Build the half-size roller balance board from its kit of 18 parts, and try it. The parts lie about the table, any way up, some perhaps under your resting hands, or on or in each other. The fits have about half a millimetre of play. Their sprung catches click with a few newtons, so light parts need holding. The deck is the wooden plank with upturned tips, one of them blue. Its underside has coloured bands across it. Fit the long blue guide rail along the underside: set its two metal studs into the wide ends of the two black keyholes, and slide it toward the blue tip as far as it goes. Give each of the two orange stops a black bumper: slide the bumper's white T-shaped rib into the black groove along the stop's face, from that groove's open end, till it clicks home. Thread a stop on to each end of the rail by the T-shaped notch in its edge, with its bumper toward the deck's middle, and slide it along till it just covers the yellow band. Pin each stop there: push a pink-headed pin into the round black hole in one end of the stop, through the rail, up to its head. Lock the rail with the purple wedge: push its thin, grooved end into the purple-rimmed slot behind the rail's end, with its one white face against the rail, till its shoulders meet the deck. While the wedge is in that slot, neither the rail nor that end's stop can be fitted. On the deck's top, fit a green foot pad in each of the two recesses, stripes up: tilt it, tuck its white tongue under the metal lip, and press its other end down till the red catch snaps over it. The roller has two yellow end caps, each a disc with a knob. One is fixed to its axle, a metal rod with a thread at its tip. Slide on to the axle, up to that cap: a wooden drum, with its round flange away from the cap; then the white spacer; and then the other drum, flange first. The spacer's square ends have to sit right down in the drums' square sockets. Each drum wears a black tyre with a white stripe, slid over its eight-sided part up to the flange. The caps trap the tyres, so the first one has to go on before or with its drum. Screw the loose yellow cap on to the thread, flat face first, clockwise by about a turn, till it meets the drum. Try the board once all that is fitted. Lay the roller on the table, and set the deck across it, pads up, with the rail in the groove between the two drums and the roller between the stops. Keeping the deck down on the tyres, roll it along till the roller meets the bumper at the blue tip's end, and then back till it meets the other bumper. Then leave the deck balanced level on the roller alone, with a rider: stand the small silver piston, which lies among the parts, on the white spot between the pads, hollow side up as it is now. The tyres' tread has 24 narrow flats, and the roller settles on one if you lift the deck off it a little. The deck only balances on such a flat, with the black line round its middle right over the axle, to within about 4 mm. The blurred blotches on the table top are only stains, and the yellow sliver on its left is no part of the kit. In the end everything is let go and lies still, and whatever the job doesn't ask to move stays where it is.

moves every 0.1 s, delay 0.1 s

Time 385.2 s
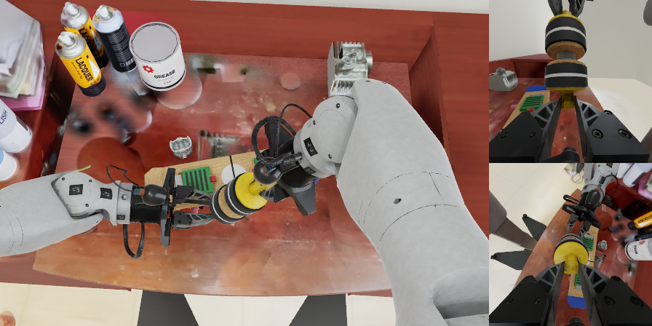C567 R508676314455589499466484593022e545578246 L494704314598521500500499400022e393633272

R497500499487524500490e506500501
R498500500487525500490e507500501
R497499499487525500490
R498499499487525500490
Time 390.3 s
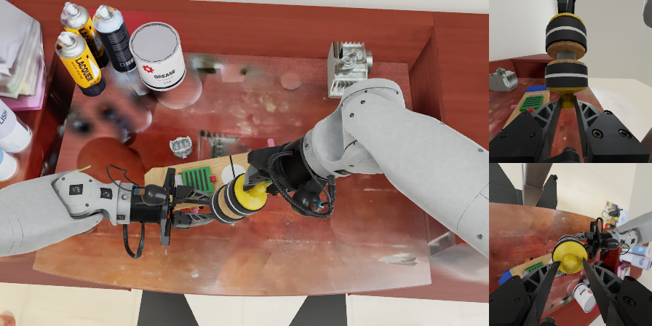C567 R507676314447585499415447503044e584590254 L494704314598521500500499400022e393633272

R499500499500500500495
R500500499500500500495
R500500500500500500495
R499500500500500500495
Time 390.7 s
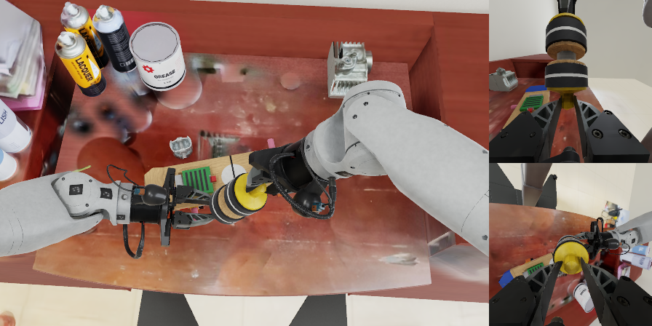C567 R507676314447585499415447503037e585592254 L494704314598521500500499400022e393633272

R499500500500500500495
R500500500500500500495
R500500500500500500495
R500500500500500500495
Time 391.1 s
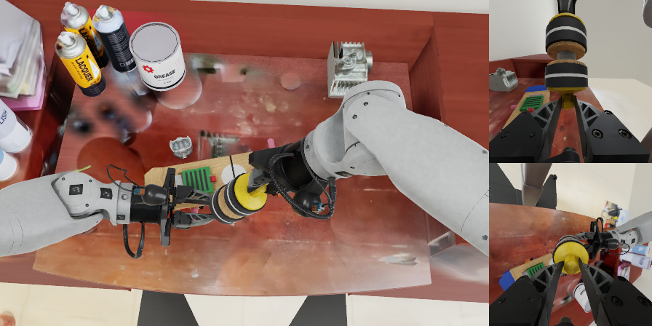C567 R507676314447585499415447503030e585592254 L494704314598521500500499400022e393633272

R500500500500500500495
R500500500500500500495
R500500500500500500495
R500500500500500500495
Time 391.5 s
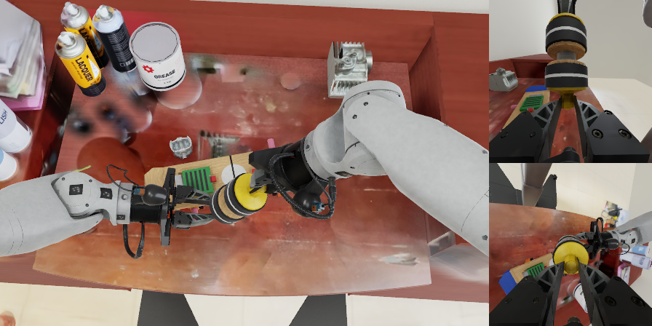C567 R507676314447585499415447503023e585592254 L494704314598521500500499400022e393633272

R500500500500500500495
R500500500500500500495
R500500500500500500495
R500501500500500497508
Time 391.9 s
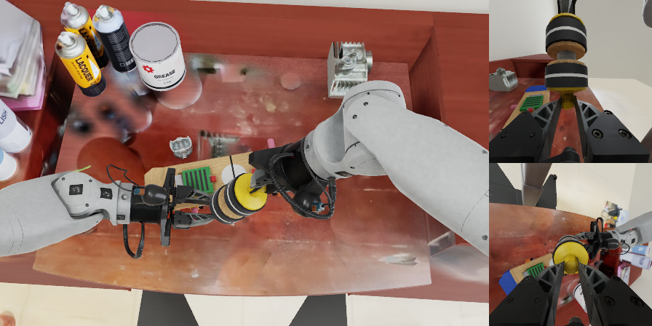C567 R507676314447585499415447503022e585591254 L494704314598521500500499400022e393633272

R499502500500500494500
R500501501494510495500
R500500501488520498500e486491497
R501500501487523499500e490493496
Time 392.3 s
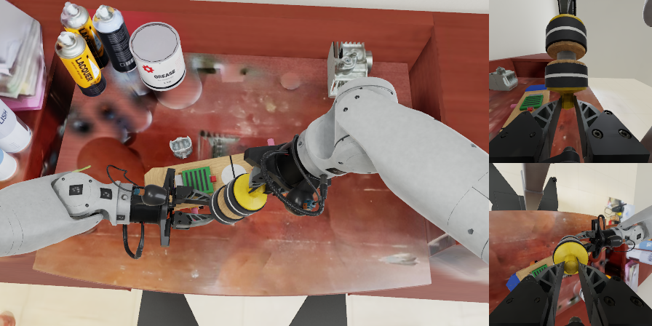C567 R507676314451587499414452516022e580588254 L494704314598522500500499400022e393633272

R501500500488523499500
R501501500488523498500
R501501500487523498500
R501501500487523498500
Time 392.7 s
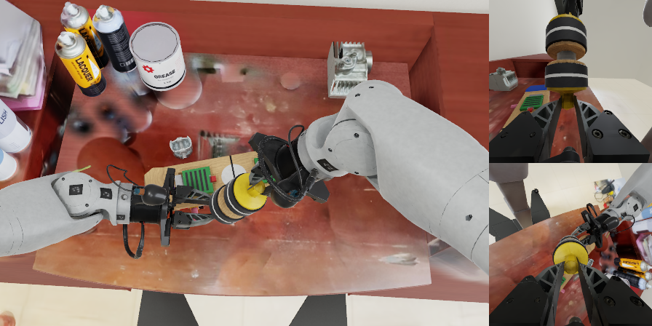C567 R507676314450587499427459554022e575585252 L494704314598521500500499400022e393633272

R501501500487523498500
R501500500487523499500
R501500500487523499500e500500500
R501501500493513499500e502501501
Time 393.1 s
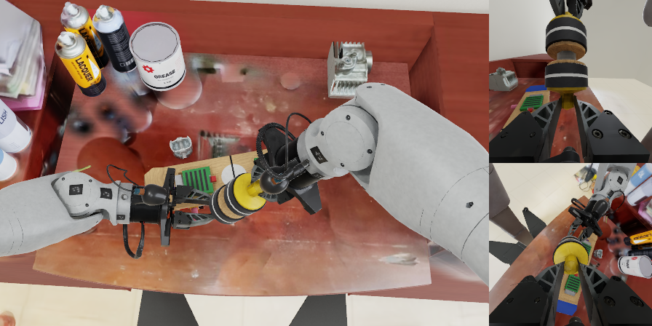C567 R507676314451587499451473583022e572584251 L494704314598521500500499400022e393633272

R500502500
R500502499494510499500
R500501499488520499500
R501501499487523499500
